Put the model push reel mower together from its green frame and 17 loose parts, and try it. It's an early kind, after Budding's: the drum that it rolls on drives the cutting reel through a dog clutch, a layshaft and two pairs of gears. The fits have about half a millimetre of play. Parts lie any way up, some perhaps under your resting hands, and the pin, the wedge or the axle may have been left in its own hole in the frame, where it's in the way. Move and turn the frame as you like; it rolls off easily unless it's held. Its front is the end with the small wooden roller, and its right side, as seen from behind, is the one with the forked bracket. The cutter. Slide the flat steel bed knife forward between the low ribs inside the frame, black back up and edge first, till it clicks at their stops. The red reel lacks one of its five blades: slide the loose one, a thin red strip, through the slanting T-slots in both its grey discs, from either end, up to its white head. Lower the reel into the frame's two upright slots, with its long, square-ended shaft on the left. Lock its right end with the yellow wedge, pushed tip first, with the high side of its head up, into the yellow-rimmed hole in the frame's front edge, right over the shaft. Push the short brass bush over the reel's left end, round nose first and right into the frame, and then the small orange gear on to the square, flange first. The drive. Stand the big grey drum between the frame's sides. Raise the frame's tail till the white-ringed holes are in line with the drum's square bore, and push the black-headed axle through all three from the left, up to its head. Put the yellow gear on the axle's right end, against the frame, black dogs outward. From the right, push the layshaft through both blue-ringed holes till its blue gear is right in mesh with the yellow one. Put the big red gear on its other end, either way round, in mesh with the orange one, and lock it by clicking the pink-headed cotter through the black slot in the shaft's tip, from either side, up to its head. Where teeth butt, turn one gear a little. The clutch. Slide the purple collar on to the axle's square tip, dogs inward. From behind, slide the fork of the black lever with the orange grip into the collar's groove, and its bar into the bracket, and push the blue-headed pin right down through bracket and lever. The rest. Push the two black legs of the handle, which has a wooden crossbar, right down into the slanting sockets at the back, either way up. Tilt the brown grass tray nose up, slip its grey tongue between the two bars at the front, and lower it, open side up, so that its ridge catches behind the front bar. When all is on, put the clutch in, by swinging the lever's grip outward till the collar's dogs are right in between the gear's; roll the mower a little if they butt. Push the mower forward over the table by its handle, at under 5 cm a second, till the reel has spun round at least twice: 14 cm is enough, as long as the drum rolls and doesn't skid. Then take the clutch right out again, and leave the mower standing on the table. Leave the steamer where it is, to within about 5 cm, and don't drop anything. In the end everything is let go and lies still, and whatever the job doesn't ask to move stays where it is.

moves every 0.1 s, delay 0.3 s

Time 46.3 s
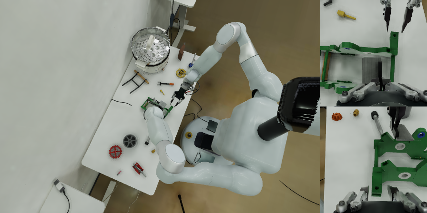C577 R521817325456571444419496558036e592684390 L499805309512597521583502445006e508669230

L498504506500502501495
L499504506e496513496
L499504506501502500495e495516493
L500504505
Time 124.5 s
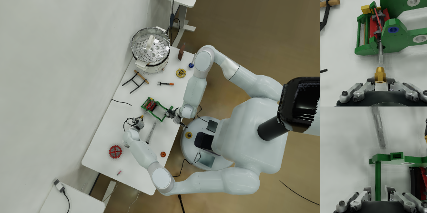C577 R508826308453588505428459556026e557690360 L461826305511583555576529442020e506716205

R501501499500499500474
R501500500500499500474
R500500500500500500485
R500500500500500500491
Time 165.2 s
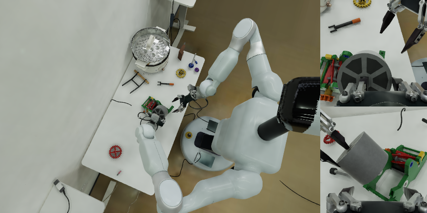C577 R519790316430566473506543590090e617692398 L502786300531584545587494451043e508670198

R496490507484510499500
R496490507484509499500
R496491508484510499500
R495491507484509499500e519509500
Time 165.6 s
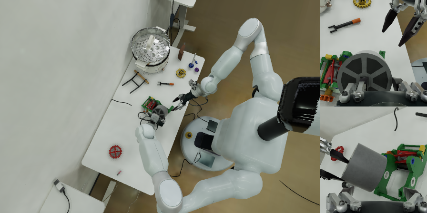C577 R518786316427561468516561578090e624693399 L502786300531584545587494451043e508670198

R496492506484509498500e518509500
R493493506485508498500
R491493503486506498500
R494497503493504499500
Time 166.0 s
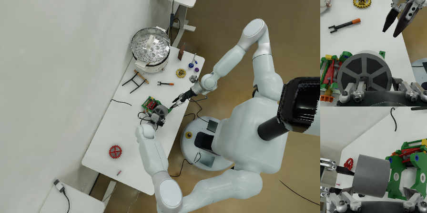C577 R515781317424553462527579555090e631696399 L502786300531584545587494451043e508670198

R494501502
R493503499
R492503498
R493503498
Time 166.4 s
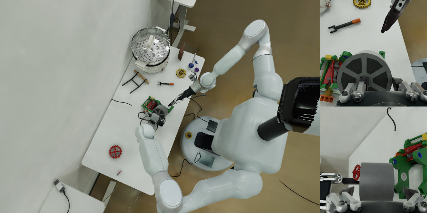C577 R513780318423550461531583546090e631697399 L502786300531584545587494451043e508670198

R493503498
R493503498
R495503499
R497501500
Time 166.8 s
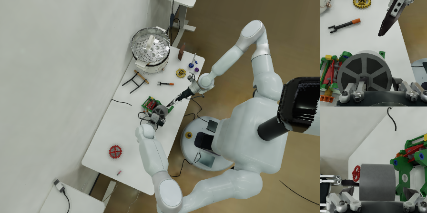C577 R510781316423550461531583546090e628698399 L502786300531584545587494451043e508670198

hold
hold
hold
R490504500499499500500
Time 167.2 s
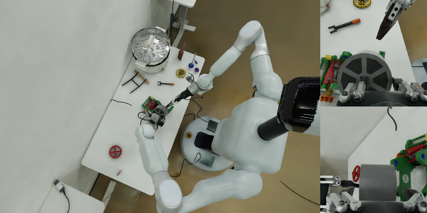C577 R509782316423550461531583546090e624699399 L502786300531584545587494451043e508670198

R481509498
R479511497499499499500
R483509495
R488506496
R491506495e493511498
R492505496e495512498
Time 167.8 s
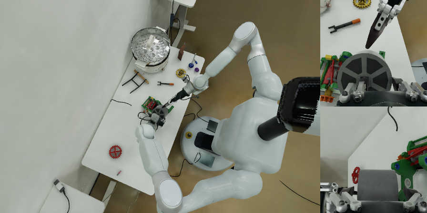C577 R502785316424550460531584545090e619700398 L502786300531584545587494451043e508670198

R494505496
R495505496
R496504497
R495503498
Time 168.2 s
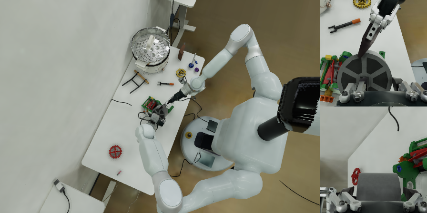C577 R499787314424550459531584545090e615703397 L502786300531584545587494451043e508670198

R494503498
R495503497e499509499
R498502498e502508499
hold
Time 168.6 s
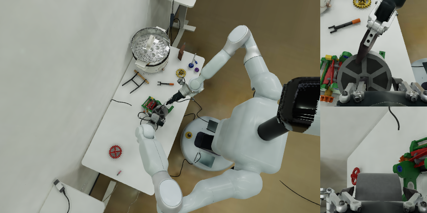C577 R497788313424550459531583545090e613705397 L502786300531584545587494451043e508670198

hold
hold
hold
R500500501500499500460
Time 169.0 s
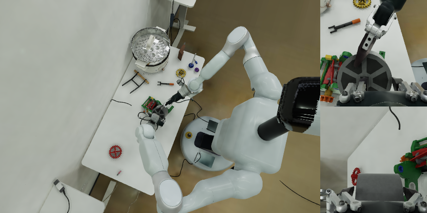C577 R496789312424550459531584545090e613706396 L502786300531584545587494451043e508670198

R500500501500499500460
R499500502500500500460
R499500501500500500460
R499500501500500500460
R500500501500500500460
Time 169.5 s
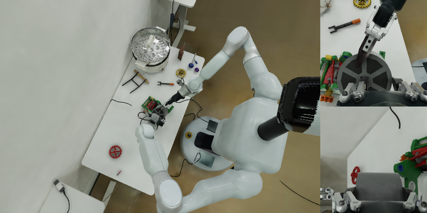C577 R496789312424550458531584545078e613706396 L502786300531584545587494451043e508670198

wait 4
L501500499500500500514
L501500499500500500509
L500500499500500500507
R499497497
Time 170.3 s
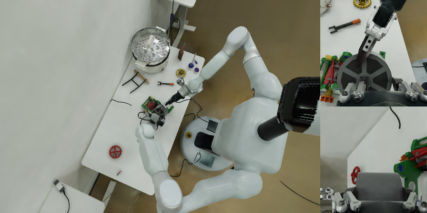C577 R496789313424551459531583546078e613706397 L502786300531584545587494450047e508670198

R499497497
R500497497
R500498497 L497494496
R499498498 L495488492
L491479489
L490475486
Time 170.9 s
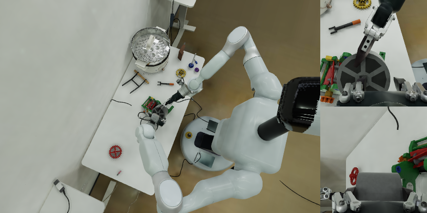C577 R496790313424551459531583546078e613706397 L502785300532584545587494450051e508669197

L486492480
L484511474499498501500
L486518475498497501500e501513484
L487519477e500515484
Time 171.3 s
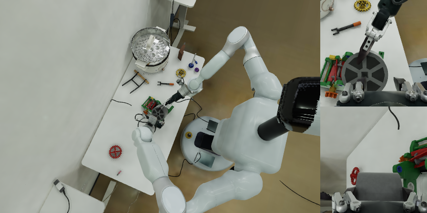C577 R496789313424551459531583546078e613706397 L498779293531584545587495450051e510667191

L486520477499498501500
L485521475499497501500
L485521474499497501500
L484522473498498501500
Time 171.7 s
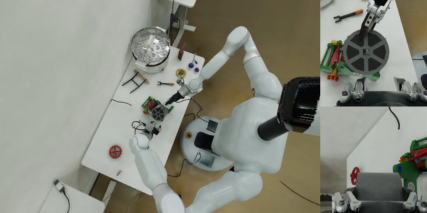C577 R496789313424551459531583546078e613706397 L493785284529585545588495452051e511670186

L485521474498498501500
L485521474499497501500e502515486
L485522473499497502500e502517485
L486521475
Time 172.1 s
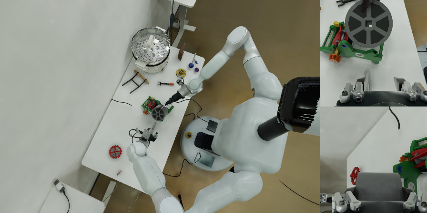C577 R496789313424551459531584546078e613706397 L487793274526586544589496455051e511674182

L485521476499498501500
L484523473498497501500
L485522473498497501500
L485522474499497501500
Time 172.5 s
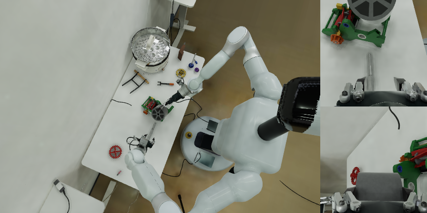C577 R496789313424551459531584546078e613706397 L480802263523587544591498458051e512680178

L485523474499497502500e502517491
L487521476498498502500e502516492
L490517483
L491515488500499501500
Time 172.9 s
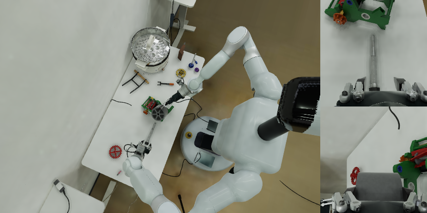C577 R496789313424551459531584546078e613706397 L474811252519588543592499461051e512684176

L493514488
L494512490499499500500
L496507493
L499507499
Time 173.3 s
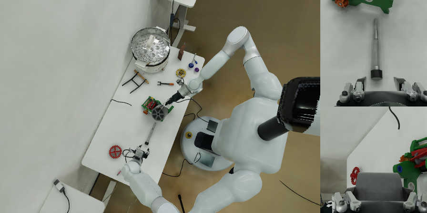C577 R496789313424551459531584546078e613706397 L471816247518589543593500462051e513688175

L501508502
L501509502
L500508502
L500508503
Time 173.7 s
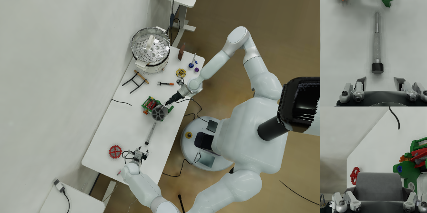C577 R496789313424551459531584546078e613706397 L471819246518589542593499463051e512690175

L500508503
L500505502
L500502501
hold
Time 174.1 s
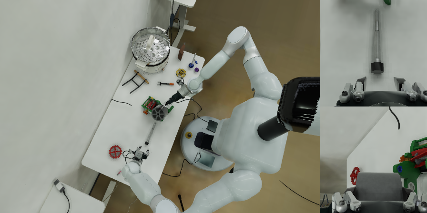C577 R496789313424551459531584546078e613706397 L471822247518589542593499463051e511691176

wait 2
L501509509
L502515515
L504514513
L502513508
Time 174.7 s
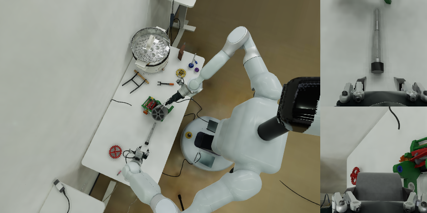C577 R496789313424551459531584546078e613706397 L470823248517589542593500463051e511692178

L501512505500500501500
L502511505
L502509504
L502506503
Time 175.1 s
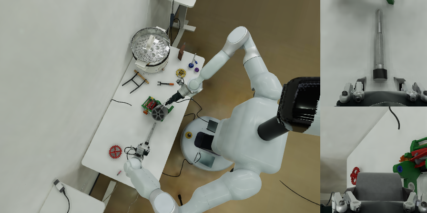C577 R496789313424551459531584546078e613706397 L472829253517589543593500463051e509696182

L501506502
L501507503
L501507504
L501506503
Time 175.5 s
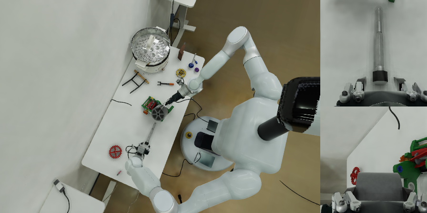C577 R496789313424551459531584546078e613706397 L472832254517589542593500462051e508698183

L500503502
hold
hold
hold
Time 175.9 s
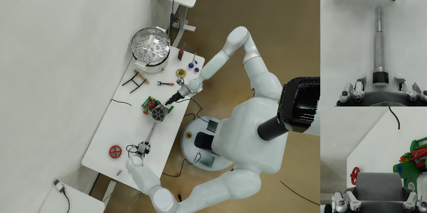C577 R496789313424551459531584546078e613706397 L473833255517589542593500462051e508699184

hold
L500501500500500500460
L500500500500500500460
L500500500500500500461
L500500500500500500474
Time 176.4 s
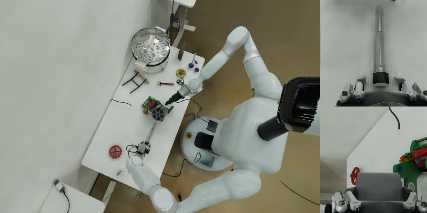C577 R496789313424551459531584546078e613706397 L473833255517589542593500462034e508699184

L500500500500500500474
L500500500500500500474
hold
hold
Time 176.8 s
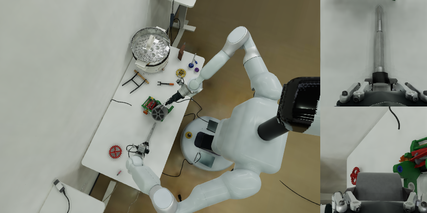C577 R496789313424551459531584546078e615705397 L473833255517589542593500462027e508698183

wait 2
R515485508 L500486500
R530469516 L500473500
R520477516506502498490 L492467493506501501490
R504493511512504496490 L487470486512503501490
R498497500509502497490e492501499 L486480482509502501490
R497498495509501497490e486504498 L481483482509502502490
R495502498512502495490 L480482481512503502490e509513483
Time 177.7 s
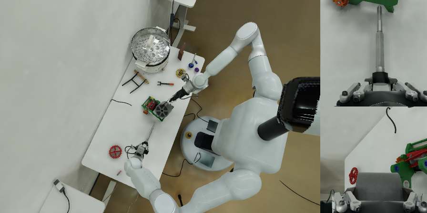C577 R503782318426558466536577552078e620701398 L470821252518584551592505460027e511695178

R495501495510501496490 L478487476510500502490e509515484
R493498494510501496490 L478485481511501502490
R493501498513502494490 L476477489513502502490
R493499495510501496490 L476483489509501503490
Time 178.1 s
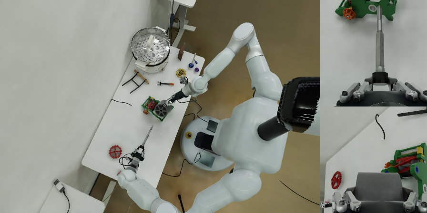C577 R501784319429567478543565562078e612700397 L463814246519575563590513458027e514698172

R492499495510500496490e471500491 L485485505509501503490e503516498
R493502500512501494490e467500488 L492481523512502503490e504519498
R492500497509501496490 L495482523511501502490
R492501497510501495490 L498486523511501502490
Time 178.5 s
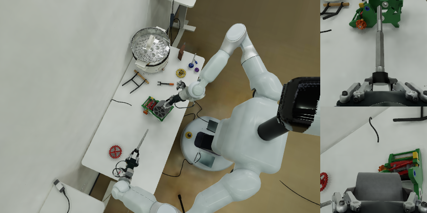C577 R500785319435575490549552570078e601699394 L456807245518567572588522458027e515703171

R493503501512502493490 L501487529513502503490
R492501498510501494490 L502490528511501503490e504520499
R494502498509500495490 L502490525510500503490
R495503501509501495490e476501484 L502488524510500502490
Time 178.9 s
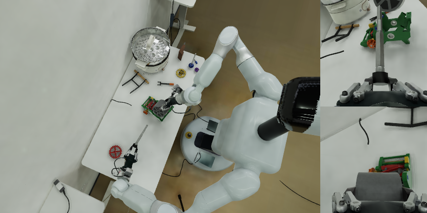C577 R498786319442581504555536575078e589698389 L456800256518553583586533460027e516709171

R496503501508501495490e479503485 L502489521509500502490
R495502499506500496490 L501492517507501502490
R497502499504500497490 L502494512505501501490
R496503501509501494490 L500497506
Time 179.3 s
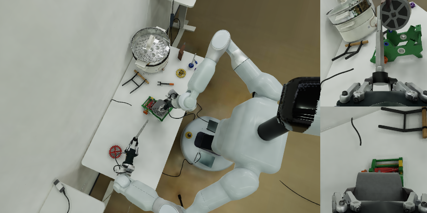C577 R496787319448584515558523578078e578696382 L456796266516543589584541465027e518718171

R495505503513502490490
R494503499509501494490 Le504509499
R495503499504500498490 Le505511499
R499507503503501498490
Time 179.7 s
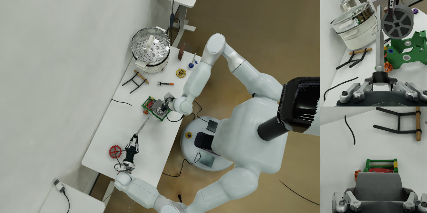C577 R494788318457587526561507579078e570695376 L456795269517539590583543465027e520724171

R500509504504501497490e491495490
R501510503504500497490e490495489
R498507503504500498490
R499504503 Le505510500
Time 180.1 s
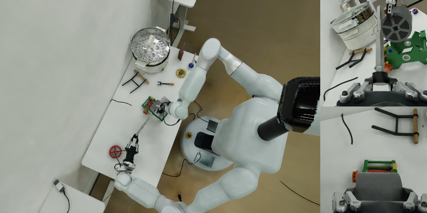C577 R493791318460587529561501579078e565694370 L456795269517539591583543466027e521725171

R501502503 Le504509500
R502502504
R502502504
R501501503
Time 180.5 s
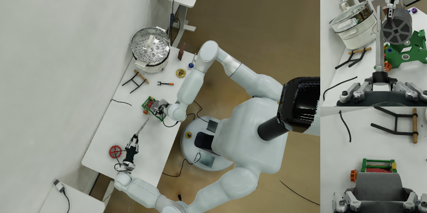C577 R493792318461586531561499579078e563693368 L457795269517539590583543466027e521727171

hold
hold
hold
hold
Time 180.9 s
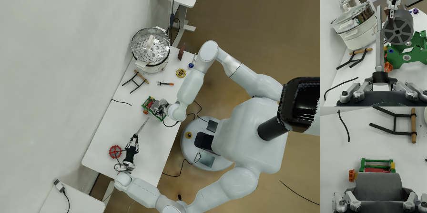C577 R493792319461586532561499579078e563693368 L456794269517539591583544466027e522727171

hold
hold
R501504500499501500490 L500511500497499506490
R503508501499502501490 L499521500494498513490
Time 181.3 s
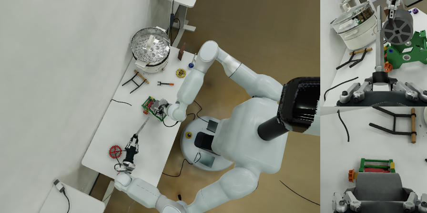C577 R493792319461587532561498579078e563694368 L456795269515540590583545466027e523727169

R502510501 L503524501493499515490
R502511500 L504523502493499514490
R500511499 L504522503494499514490e513508487
R500512500 L504523502494499514490e514510488
R500517499 L503521503494498514490
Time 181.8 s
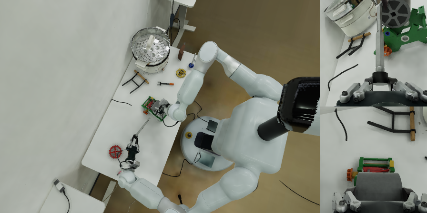C577 R494796319461586532563499578078e563696368 L454804269504551586574556463027e525727166

R500522499 L503521502494499515490
R501525499 L505521503496500512490
R501523499 L506521503496499508490
R501515499 L504513502498499504490
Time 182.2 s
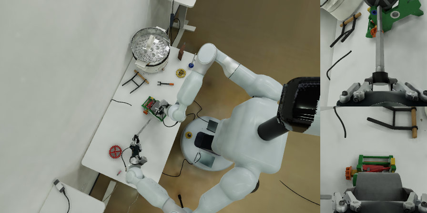C577 R493802319461586532563500578078e562699367 L454814269489559580560568458027e529729162

R500512499 L505509504
R499513499 L503510503
R500513499 L503511503
R501510499 L502509502
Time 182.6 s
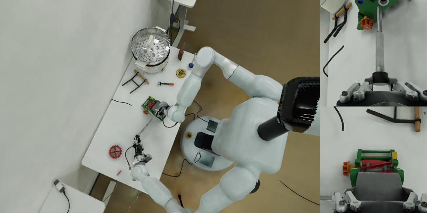C577 R493810320461586532563499578078e562703366 L455821269484561578556571457027e531731162

R500508499 L502505501
R500508499 L502502500
R500508499
R500507499
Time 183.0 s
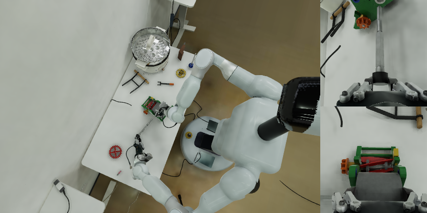C577 R493813320461587532563499578078e561705365 L456824270484561578556571457027e530732163

R500506499
R500503499
R500501498
hold
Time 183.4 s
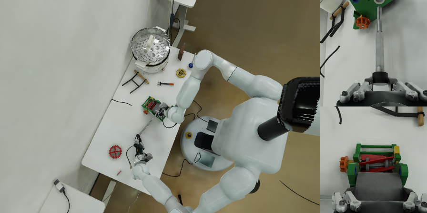C577 R493816320461587532563499578078e561707365 L456824270484560578556571457027e530733163

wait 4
R500501499500500500514
R500501499500500500513
R500501499500500500511
hold
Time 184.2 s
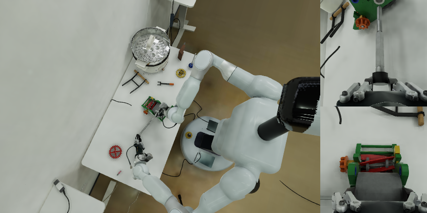C577 R493816319461586532563500578082e561707364 L456824270484560578556571457027e530733163

hold
hold
hold
R504493499
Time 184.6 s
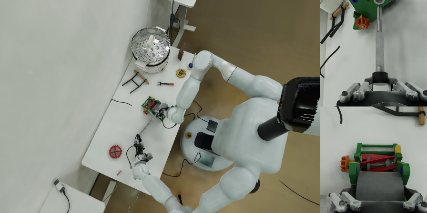C577 R493816319461586532563499578090e561706364 L456824270484560578556571457027e530733163

R507485497
R509479494500497499500
R510476494500495498500
R510482497500489495500
R509489501500484493500
R509494506500484493500
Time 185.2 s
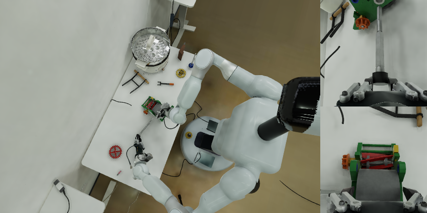C577 R498809317462587530557497582090e562702367 L456824270484560578556571457027e530733163

R511497507501484493500
R512498506501483493500
R511497506500483494500e515493516
R510497507500483495500e516495516
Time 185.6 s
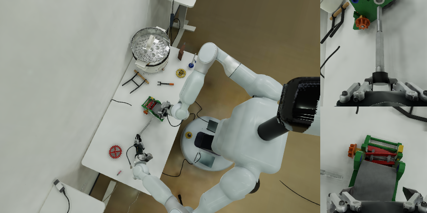C577 R502808317465591521534492594090e566697372 L456824270484560578556571457027e530733163

R511498506500483495500
R511498505500483495500
R511498506500483495500
R511498507500483496500
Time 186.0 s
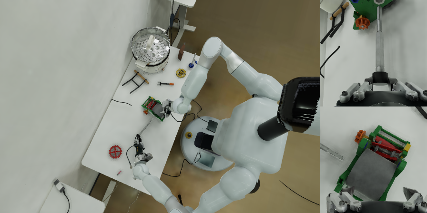C577 R507807318468594512507490599090e571693377 L456824270484560578556571457027e530733163

R511498507499483497500
R511499506499483497500
R511499507500483497500
R512499506499482497500e507477503
